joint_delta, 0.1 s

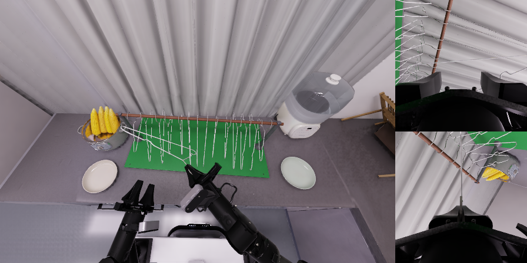R joints 55 81 -97 -27 36 -3, 288 21 410, 77 61 -19, -61 63 -49, 2. L joints -65 47 -50 86 52 -10, 242 178 356, 97 -23 7, 1 32 95, 60. Camera 150 -9 865, 53 0 -85, 0 -100 0

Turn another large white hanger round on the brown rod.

R510500510459501162498 L500500500500500500501
